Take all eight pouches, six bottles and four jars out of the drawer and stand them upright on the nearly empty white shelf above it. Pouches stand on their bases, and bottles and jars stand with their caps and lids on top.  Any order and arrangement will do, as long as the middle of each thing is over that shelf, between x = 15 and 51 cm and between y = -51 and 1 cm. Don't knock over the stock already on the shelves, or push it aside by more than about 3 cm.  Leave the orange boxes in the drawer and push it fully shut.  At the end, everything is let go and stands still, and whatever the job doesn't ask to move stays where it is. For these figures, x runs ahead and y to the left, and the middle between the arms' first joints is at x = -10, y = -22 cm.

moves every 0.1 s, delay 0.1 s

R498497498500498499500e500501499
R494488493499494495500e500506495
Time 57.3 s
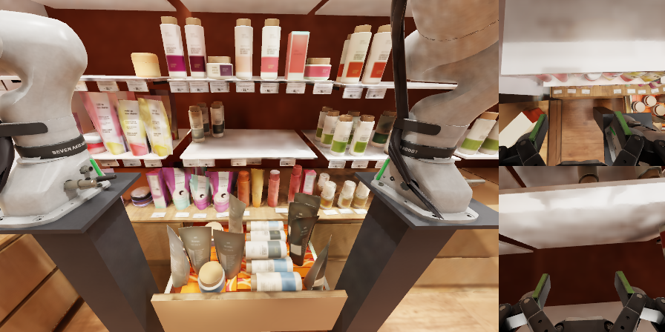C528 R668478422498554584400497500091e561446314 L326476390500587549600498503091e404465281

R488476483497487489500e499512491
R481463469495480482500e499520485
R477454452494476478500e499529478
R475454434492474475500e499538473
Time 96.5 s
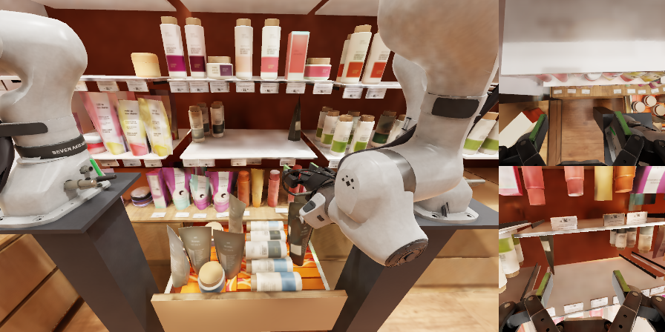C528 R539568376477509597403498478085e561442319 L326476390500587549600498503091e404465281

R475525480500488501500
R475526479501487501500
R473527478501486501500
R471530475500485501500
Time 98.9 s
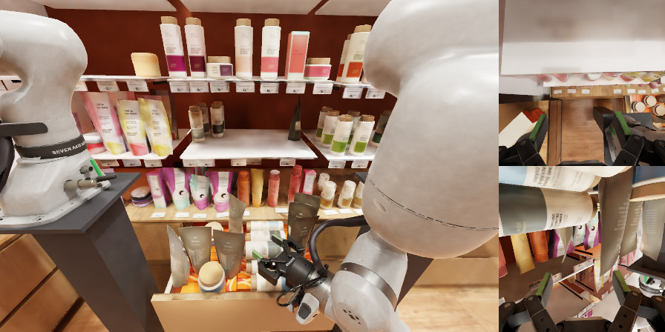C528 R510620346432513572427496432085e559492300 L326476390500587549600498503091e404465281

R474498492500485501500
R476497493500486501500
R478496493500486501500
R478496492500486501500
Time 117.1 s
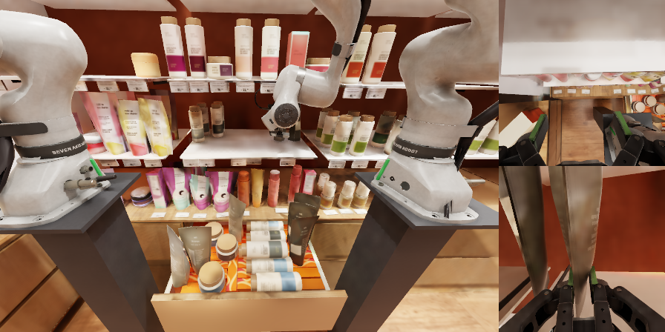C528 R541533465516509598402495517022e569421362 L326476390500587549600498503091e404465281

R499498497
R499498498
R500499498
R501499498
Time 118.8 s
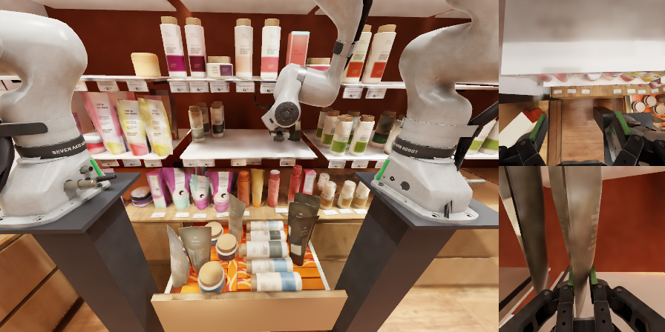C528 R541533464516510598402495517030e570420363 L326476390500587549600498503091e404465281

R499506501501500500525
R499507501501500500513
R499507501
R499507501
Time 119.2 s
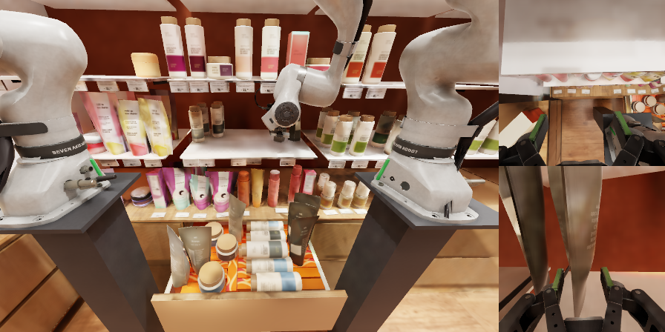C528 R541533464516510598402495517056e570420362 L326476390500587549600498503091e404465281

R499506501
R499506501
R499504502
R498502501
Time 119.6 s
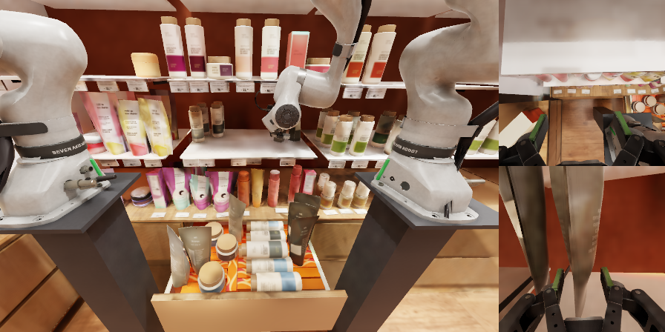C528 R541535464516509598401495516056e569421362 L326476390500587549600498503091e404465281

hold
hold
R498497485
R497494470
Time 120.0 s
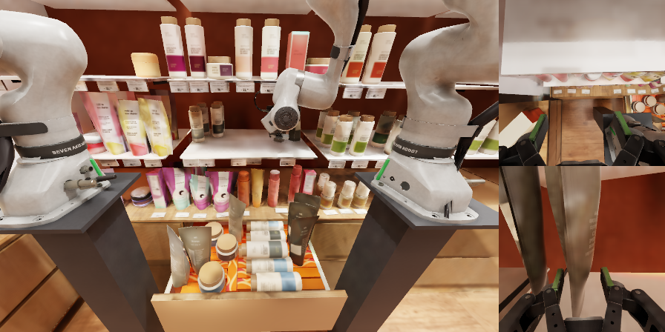C528 R541535465515508598401495516056e567422361 L326476390500587549600498503091e404465281

R497493466
R497490457
R500489453
R503489451
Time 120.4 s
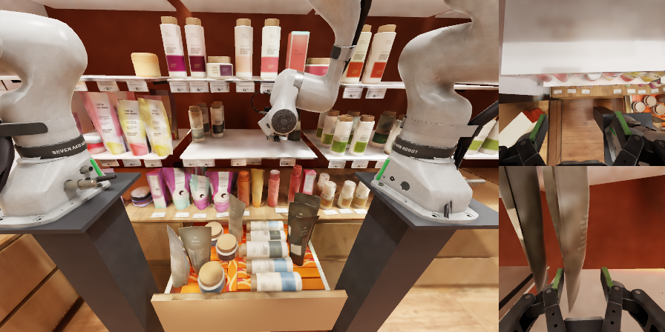C528 R537536455515508599401493515056e567422358 L326476390500587549600498503091e404465281

R504489448
R505488447
R504488447497501498500
R506488460497501498500
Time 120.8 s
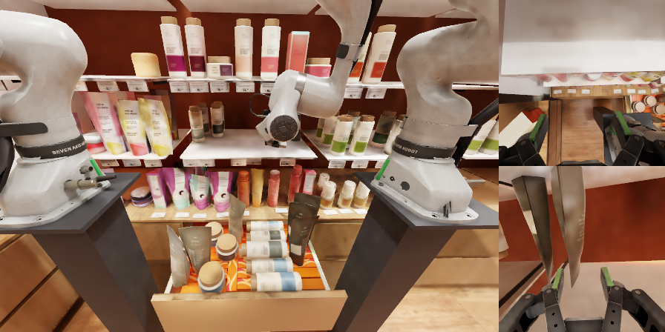C528 R534536441515508599401492515056e568422353 L326476390500587549600498503091e404465281

R506487460497501498500
R507487458498502498500
R506488452498502497500
R505488461498501497500
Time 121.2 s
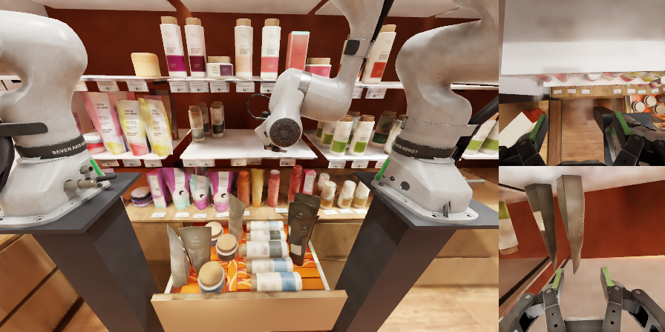C528 R533536429515508598402492516056e570421349 L326476390500587549600498503091e404465281

R502488460498501497500
R502488459498501497500
R500488454498501497500
R500487463499501497500
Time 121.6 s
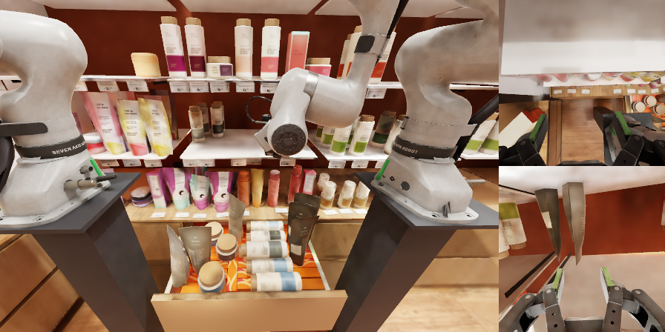C528 R532536417514509599401492515056e571421345 L326476390500587549600498503091e404465281

R496493464499499497535
R493500465499498497535
R491506461499497497535
R493504470500498497523
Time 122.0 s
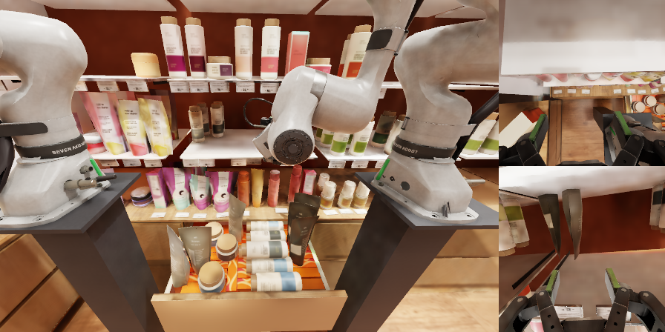C528 R529537406511511599401492512080e571422341 L326476390500587549600498503091e404465281

R489512474501495496510
R486520479502493496500
R482528479502491496500
R485524484502492497500
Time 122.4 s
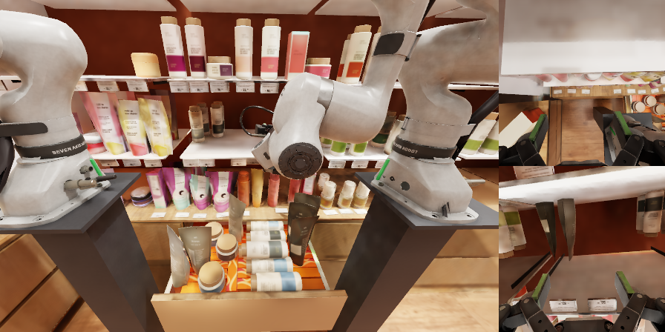C528 R525542399505511599400494506091e569425336 L326476390500587549600498503091e404465281

R482527484502491498500
R478529484502489499500
R473533482501487499500
R478525485501489500500
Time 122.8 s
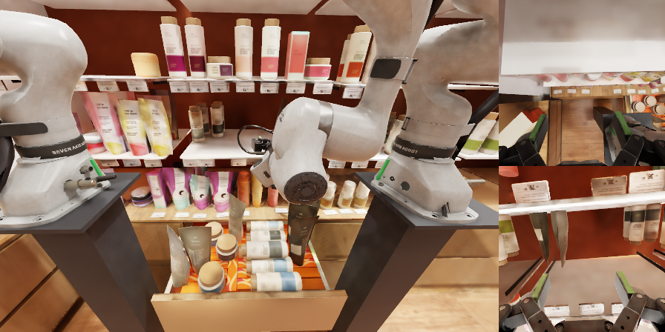C528 R520552394497511599400496497091e563432331 L326476390500587549600498503091e404465281

R478526484501488499500
R476528483501487499500
R473531480501486499500
R479524484501489500500
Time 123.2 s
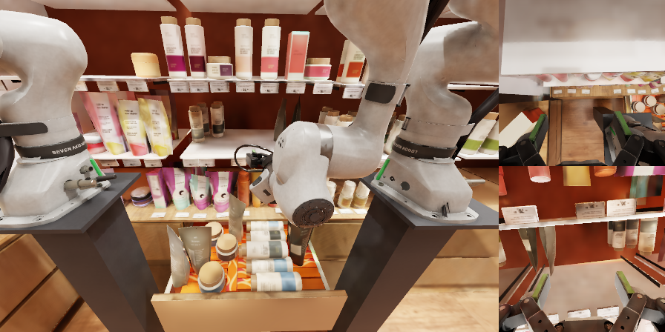C528 R515561389486511598401496486091e559439326 L326476390500587549600498503091e404465281

R478526483501488500500
R476528482501487500500
R474531479501486500500
R479524483501489500500
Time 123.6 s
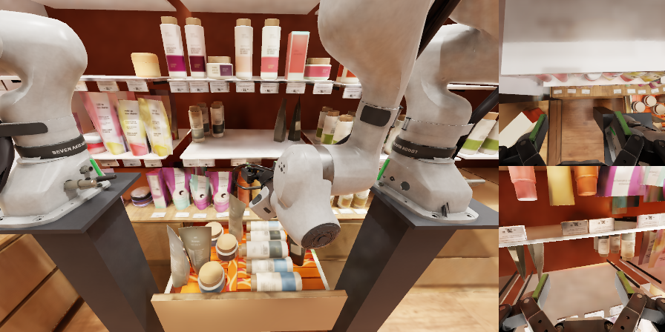C528 R509570384476511596403496476091e556446322 L326476390500587549600498503091e404465281

R478525482501488500500
R476527480501487499500
R474530477501485499500
R479523481501488500500
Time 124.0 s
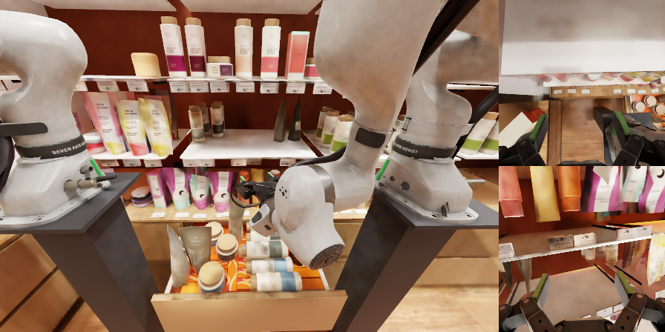C528 R504579378466511593406497466091e553455318 L326476390500587549600498503091e404465281

R479525480501488500500
R477527478501487500500
R474530475501485500500
R479523480501488500500
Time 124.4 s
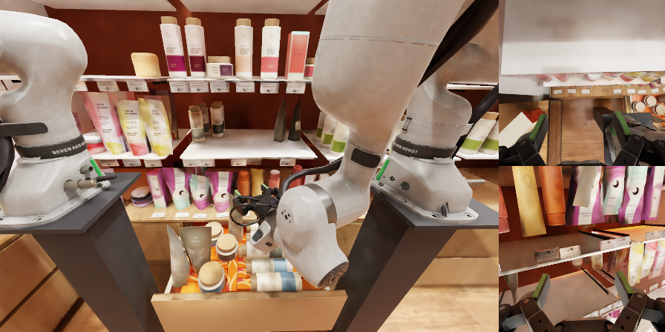C528 R499588373456511589410498456091e552463314 L326476390500587549600498503091e404465281

R479524479501488500500
R477526477501487500500
R474529473501485500500
R479522478501488500500
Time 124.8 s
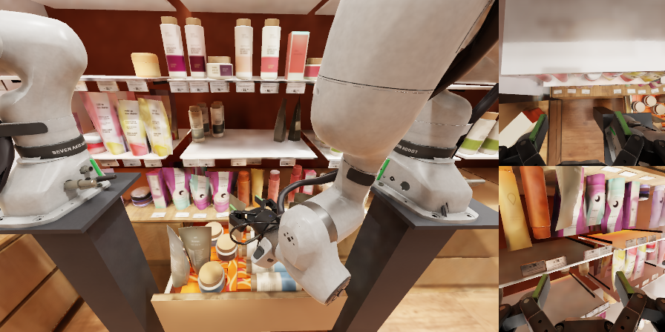C528 R494597367446511584416498446091e551471311 L326476390500587549600498503091e404465281

R479524477501487500500
R478525474501486500500
R476528471500485500500
R480521476501488500500
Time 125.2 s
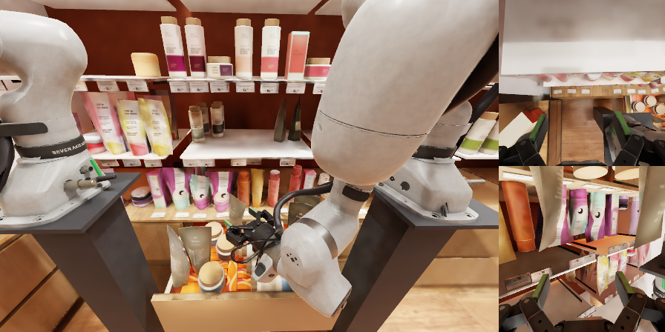C528 R489606360437512577423499437091e552480309 L326476390500587549600498503091e404465281

R478522477501487500500
R477521478501486500500
R476520478501485500500
R477517481501486500500
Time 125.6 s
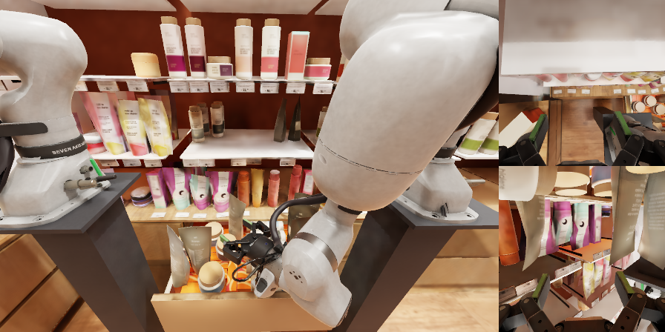C528 R485614354429512569430499428091e552487307 L326476390500587549600498503091e404465281

R481510486501489501500
R480505490501489501500
R480502493501489501500
R479500494501489500500
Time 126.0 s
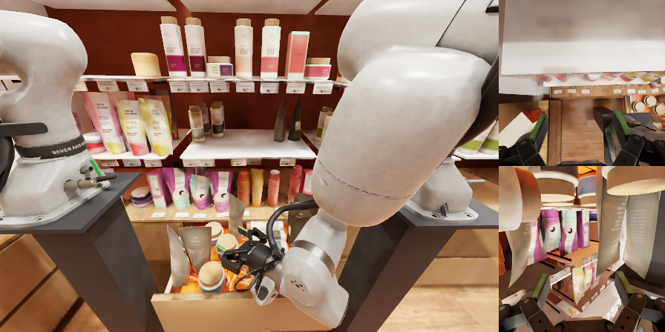C528 R482619352423512563437499423091e553493307 L326476390500587549600498503091e404465281

R481499496501490500500
R482499495500490500500
R483499495500491500500
R483498495501491500500
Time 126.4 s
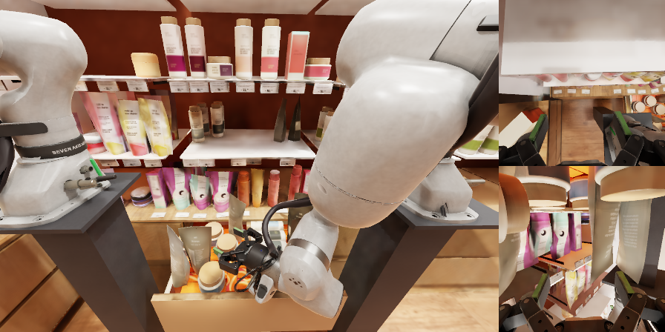C528 R478621352419513557442499418091e553495307 L326476390500587549600498503091e404465281

R484498495501491500500
R487496494501493501500
R489495495501495501500
R491493494501496501500
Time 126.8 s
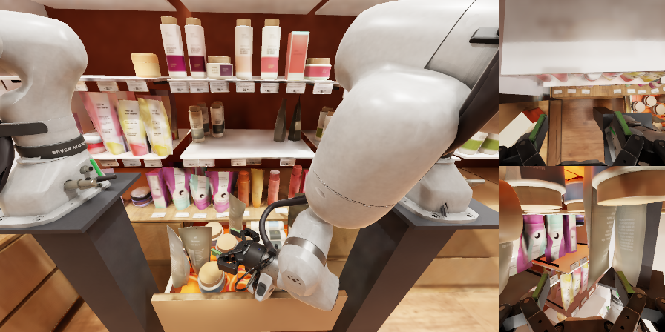C528 R477622352417513554445500416091e553496307 L326476390500587549600498503091e404465281

R491492494501496500500
R491492494501496500500
R491492495501496500500
R493492496501497500500
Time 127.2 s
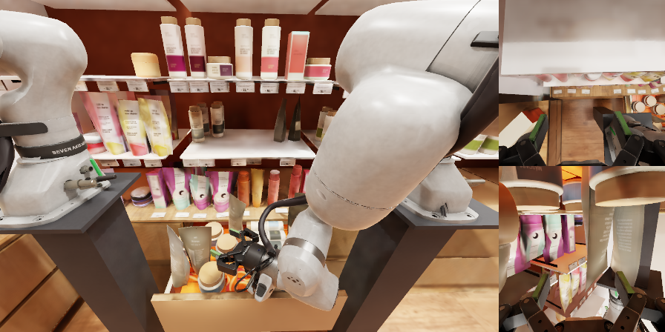C528 R475622352416512553447500415091e553497307 L326476390500587549600498503091e404465281

R496494497
R499496498
R501497499
R501498501
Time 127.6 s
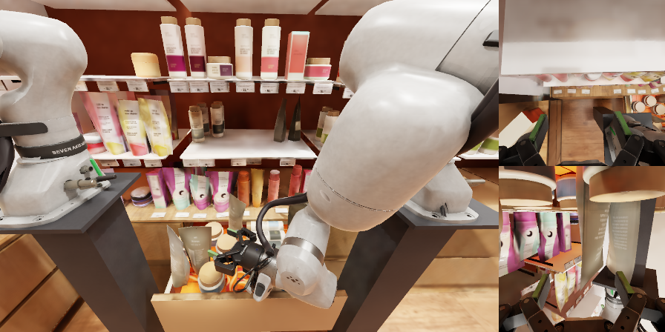C528 R474621351415512551449500414091e554496306 L326476390500587549600498503091e404465281

R501498501
R501498501
R502498501
R502498501
R502498501
R501498501
R501498501
hold
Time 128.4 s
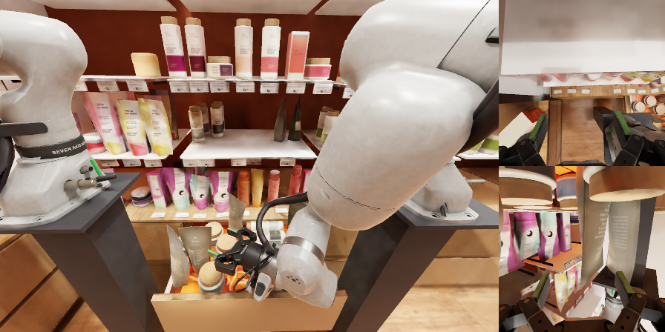C528 R474620351415512551449500414091e554496306 L326476390500587549600498503091e404465281

hold
hold
hold
hold
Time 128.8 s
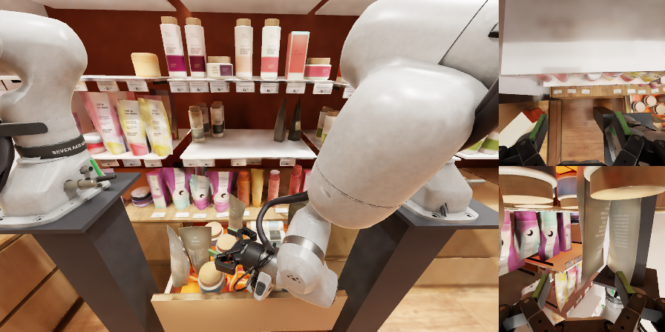C528 R474620351415512551449501414091e553495306 L326476390500587549600498503091e404465281

R490501506
R481501511
R481501511
R477502512
R476502510
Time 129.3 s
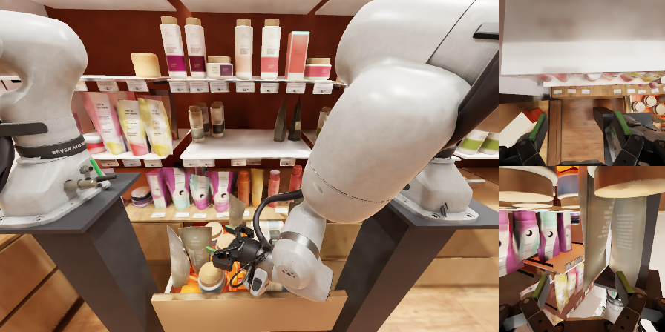C528 R471620354415513551448500414091e552495308 L326476390500587549600498503091e404465281

R476503508
R481503505
R483504504
R485505502
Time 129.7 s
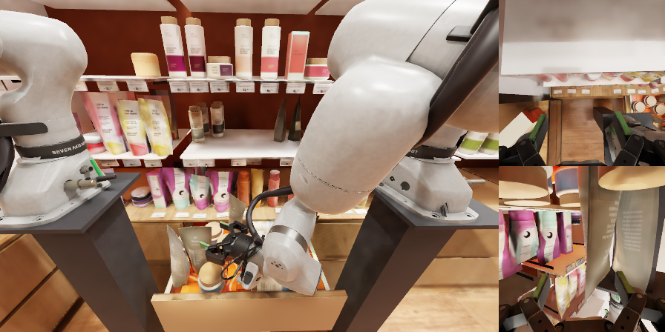C528 R466619357415513552448499415091e550495310 L326476390500587549600498503091e404465281

R485506502e494509510
R484506502e494510511
R484506504
R485507504
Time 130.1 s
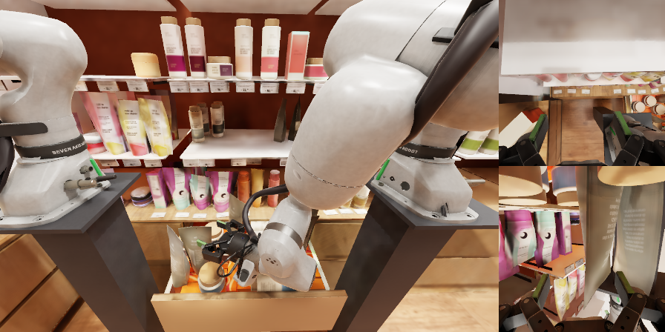C528 R463619359415513551448498414091e549495312 L326476390500587549600498503091e404465281

R487507502
R490508499
R492508497
R494508496
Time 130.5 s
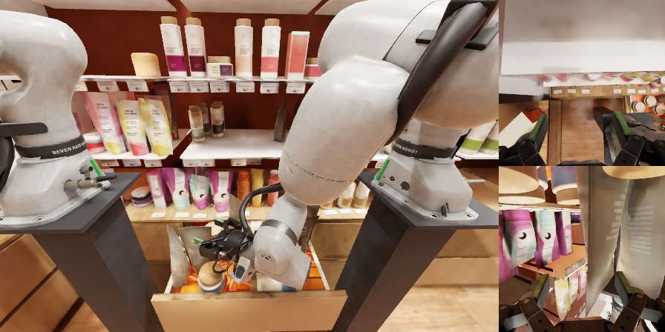C528 R462618360415513552448498415091e548495314 L326476390500587549600498503091e404465281

R494508496
R495508497503499500500
R495508497
R497508499
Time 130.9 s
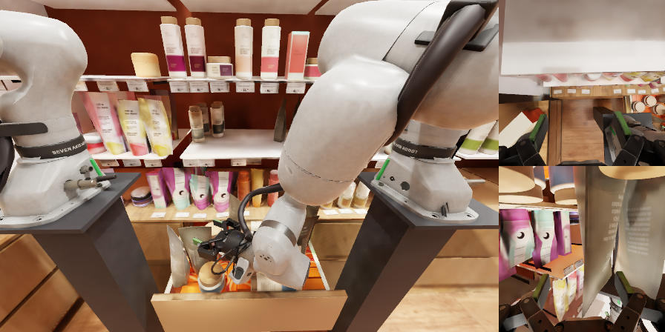C528 R460619359415513551448499414091e548496314 L326476390500587549600498503091e404465281

R499506501
R500503502
hold
R500496501
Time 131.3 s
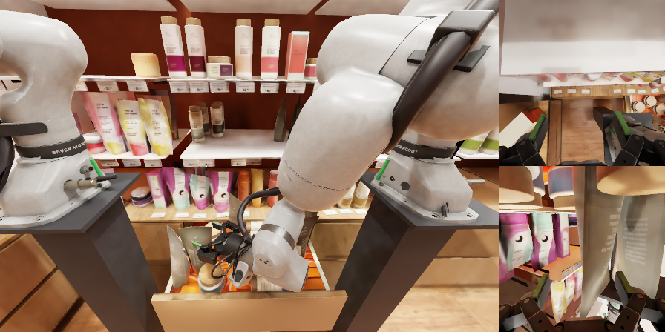C528 R460622359415513551449500414091e548499314 L326476390500587549600498503091e404465281

R500495501
R501495500
R501495501
R502496501
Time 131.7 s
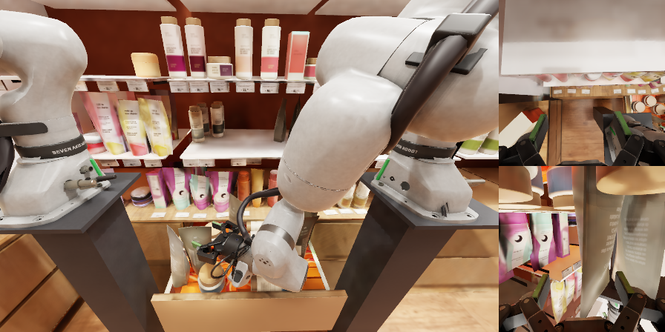C528 R460621359415512550449500414091e548499314 L326476390500587549600498503091e404465281

R502497501
R502497501
R502497500
R502498500
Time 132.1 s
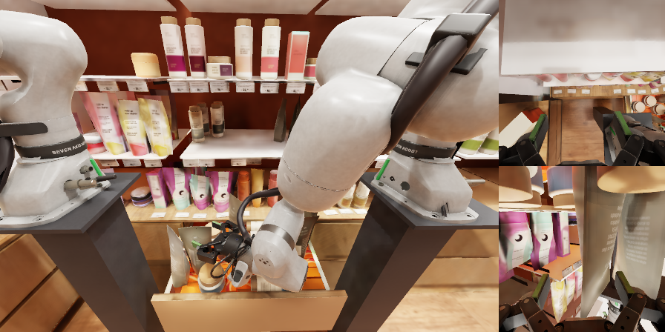C528 R460621359415512551449500414091e548499314 L326476390500587549600498503091e404465281

R502498499
R501498499
R501498499
R501498499
R501498499
R501498499
R502498499500500499460
R501499500500500499460
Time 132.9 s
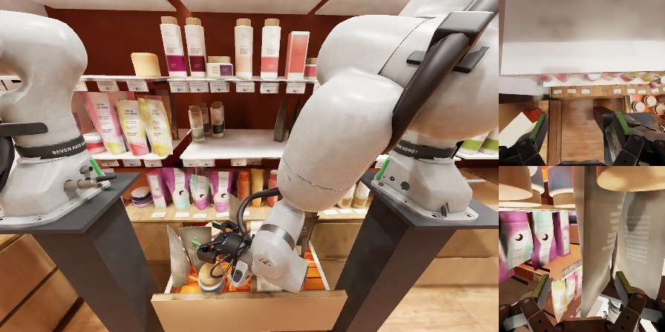C528 R460621359415512551449500414091e548498314 L326476390500587549600498503091e404465281

R501500500500500499460
R500501501500500500460
R500501501499500500460
R500502501499500500460
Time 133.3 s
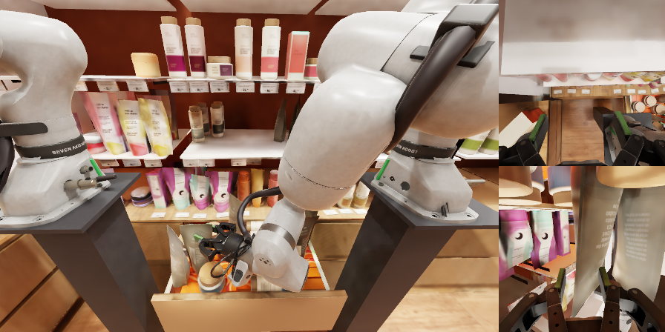C528 R460620359415512551449500414040e548498314 L326476390500587549600498503091e404465281

R500502501499500500460
R500502501499500499474
R500502501499500500477
R500502501499500500477
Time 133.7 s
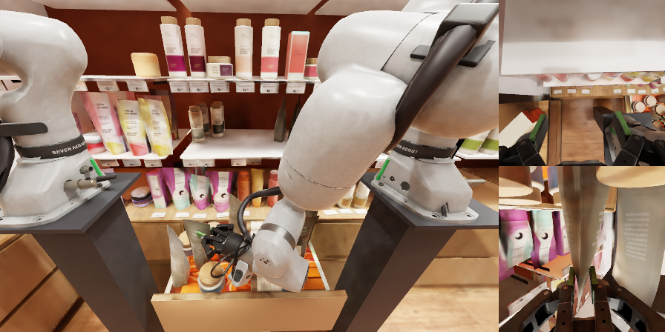C528 R460620359415512551449500414023e548497314 L326476390500587549600498503091e404465281

R500502501499500500478
R500502501
R500502501
R500502501
R500502501
R500493501
R500484501
R503466503499502500490
R506448503499504501490
R515430508498510505490
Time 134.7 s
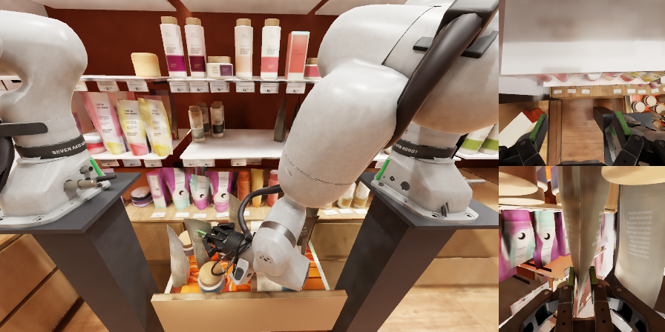C528 R461617360416513552447500415023e548492313 L326476390500587549600498503091e404465281

R524419512497516509490
R534416516496520511490
R528435509498514509490
R531437510498515510490
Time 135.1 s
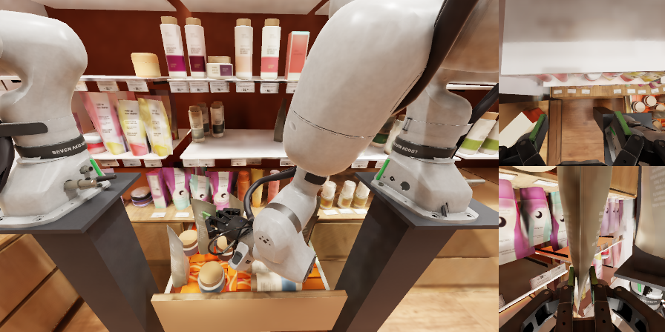C528 R468600365426512566433492426023e549478313 L326476390500587549600498503091e404465281

R533435514498517512490
R537429518498521514490
R539423518497523514490
R540420517497523514490
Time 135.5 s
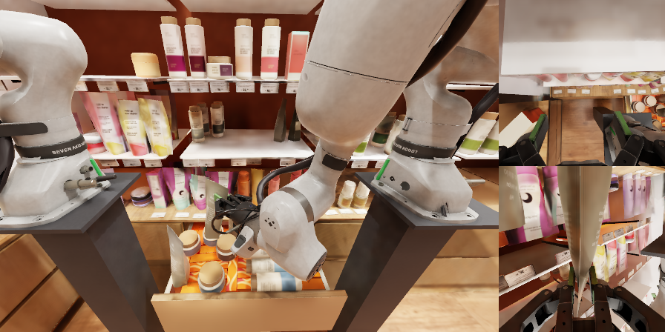C528 R479586371440509579421483442023e552464314 L326476390500587549600498503091e404465281

R540418517497523513490
R528436512498516510490
R529437513498516510490
R533436515498519511490
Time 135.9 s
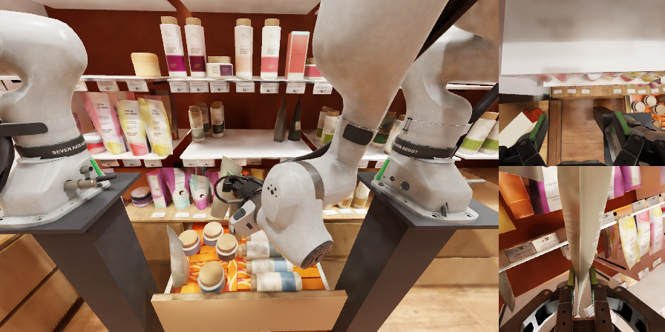C528 R489569375456508590413472460023e557450317 L326476390500587549600498503091e404465281

R538429519498522512490
R539424521497524513490
R540421522496524513490
R540420524495525513490
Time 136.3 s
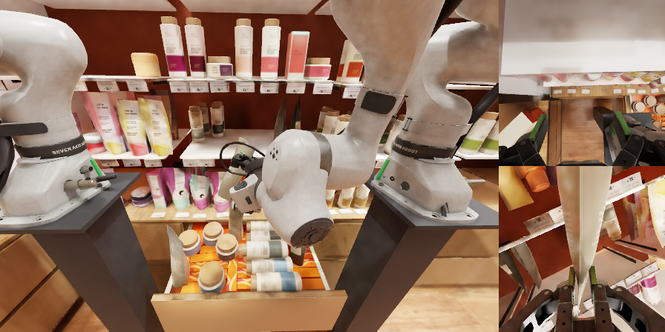C528 R501553380477508597409462482023e563437323 L326476390500587549600498503091e404465281

R541421526495524512490
R531437525497518509490
R521454521499512506490
R513469517500507503490
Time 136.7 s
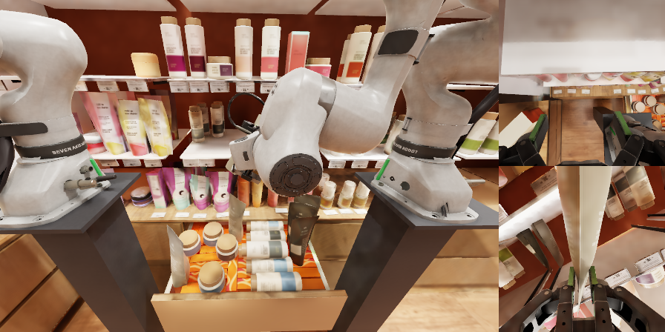C528 R511536388496513599413452503023e571425332 L326476390500587549600498503091e404465281

R507478512502505501490
R504481509502504501490
R501482507502504501490
R500481507502504501490
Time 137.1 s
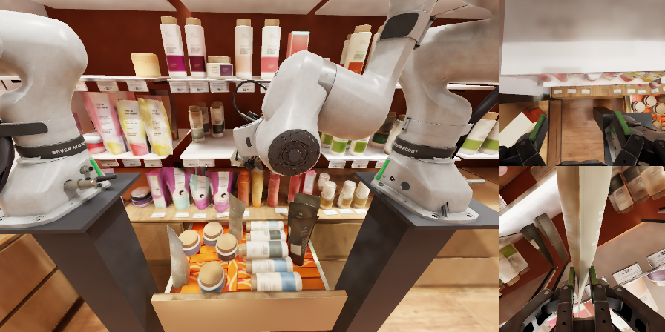C528 R513535391499513599413451506023e573422335 L326476390500587549600498503091e404465281

R500479508502504501490
R500480506502503501490
R499480504502502501490
R499481502
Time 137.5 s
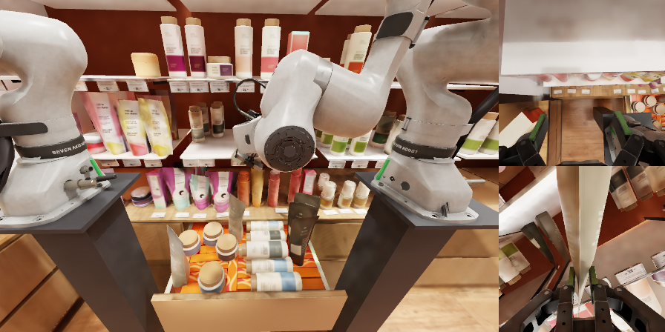C528 R514534393501513599413451508023e574422336 L326476390500587549600498503091e404465281

R498482500
R497482500
R496483500
R496484500
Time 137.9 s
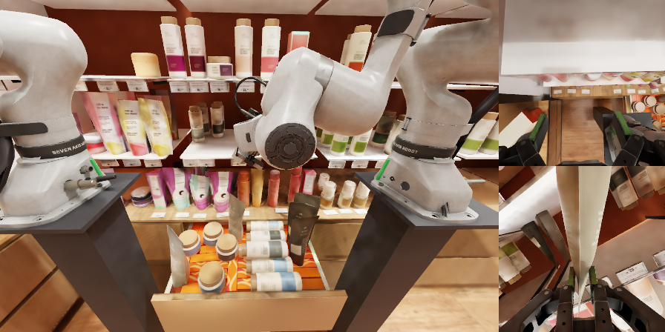C528 R515532394501513599414450508023e574421337 L326476390500587549600498503091e404465281

R496488499
R496493499
R497497499
R497500499
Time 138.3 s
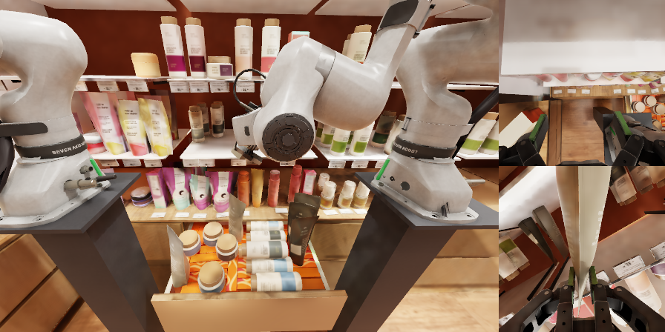C528 R514529394502512599414450508023e576420338 L326476390500587549600498503091e404465281

R497501499
R497501499
R498501499
R498502500
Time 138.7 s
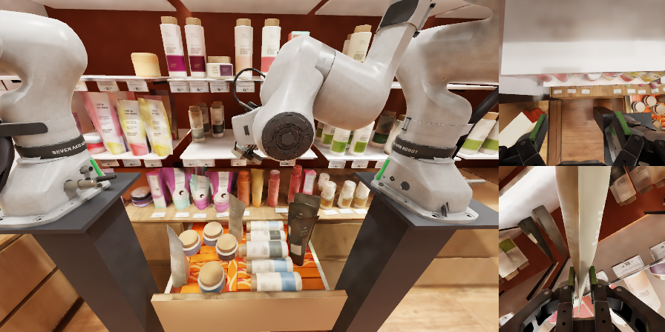C528 R514529393502512599414450508023e576420338 L326476390500587549600498503091e404465281

R499502500
R499502500
R499502500
R499502500
R499502500
R499502501
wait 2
